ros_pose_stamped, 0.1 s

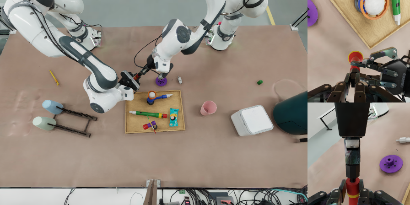R 371 -91 143, -75 42 -51, 64 64 -42, 24. L 371 -56 196, -4 -55 -83, 83 -48 28, 9. Camera 829 28 933, -34 -2 -94, 0 100 -2
right_pose: {position: {x: 0.3705, y: -0.0913, z: 0.1429}, orientation: {x: -0.423, y: -0.759, z: 0.002, w: 0.495}}
right_gripper: {position: 0.0237}
left_pose: {position: {x: 0.3712, y: -0.0559, z: 0.1959}, orientation: {x: 0.846, y: 0.448, z: -0.151, w: 0.246}}
left_gripper: {position: 0.0094}

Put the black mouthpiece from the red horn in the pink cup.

right_pose: {position: {x: 0.3715, y: -0.0953, z: 0.1389}, orientation: {x: -0.427, y: -0.758, z: 0.005, w: 0.494}}
right_gripper: {position: 0.0000}
left_pose: {position: {x: 0.3819, y: -0.0232, z: 0.2260}, orientation: {x: 0.848, y: 0.452, z: -0.140, w: 0.240}}
left_gripper: {position: 0.0000}
